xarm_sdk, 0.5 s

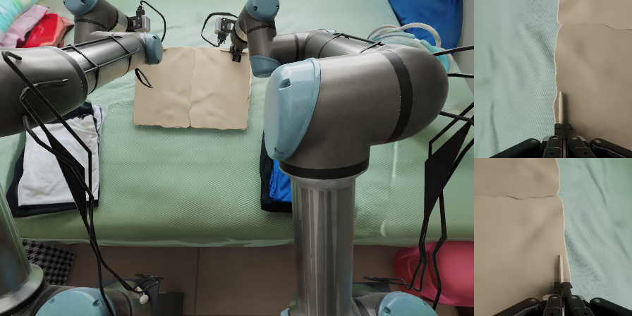R 804 29 146, 47 27 -84, 88 -13 45, 5. L 821 320 145, 44 -23 -87, -89 -2 -45, 5. Camera 60 -10 802, 44 3 -90, 1 -100 -3
right.set_servo_cartesian([804.4, 29.1, 146.3, 151.9, -17.6, 90.7])
right.set_gripper_position(44)
left.set_servo_cartesian([821.1, 320.1, 144.8, -152.5, -12.1, -95.1])
left.set_gripper_position(46)

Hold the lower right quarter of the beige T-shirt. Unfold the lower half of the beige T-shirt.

right.set_servo_cartesian([780.5, 33.1, 187.0, 142.3, -16.4, 93.9])
right.set_gripper_position(0)
left.set_servo_cartesian([797.8, 321.3, 183.0, -143.1, -11.8, -97.1])
left.set_gripper_position(1)
